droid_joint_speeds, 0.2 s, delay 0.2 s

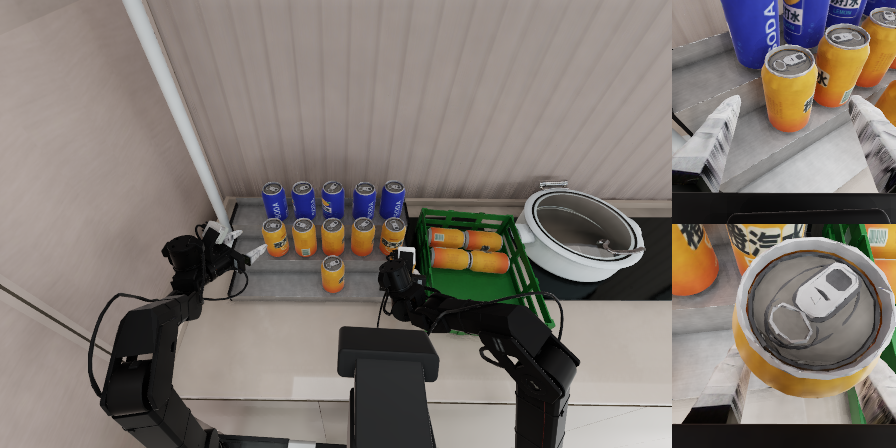R joints 44 111 -70 -7 -46 23, 417 -100 145, 86 -10 -50, -9 -100 5, 66. L joints 11 93 -47 -37 -40 8, 428 299 234, 84 -49 -23, -50 -87 0, 82. Camera -46 46 843, 66 4 -75, 6 -100 -1

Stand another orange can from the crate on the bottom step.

[0.02, 0.02, 0.02, -0.05, -0.04, 0.01, 0.75, 0.00, 0.00, 0.00, 0.00, 0.00, 0.00, 0.19]
